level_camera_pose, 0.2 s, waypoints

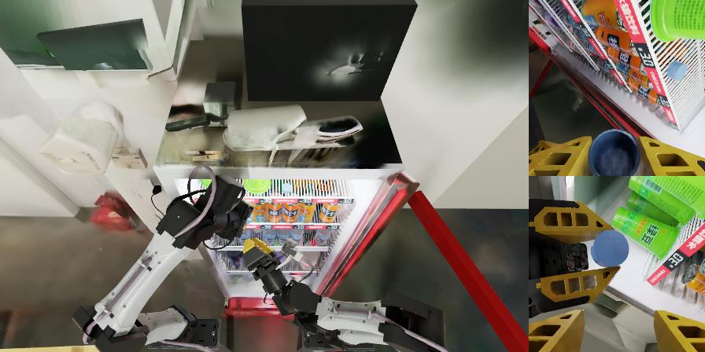R -39 724 287, -52 -23 82, 26 87 41, 45. L -57 688 345, 38 81 45, 43 -58 69, 28. Camera 1448, -1 82 57, 100 1 0
R490681322448477582526587541045 L486672336538581545543442569028

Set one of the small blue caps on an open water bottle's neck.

R489677321445470578522585548044 L482667332549578538529445578000
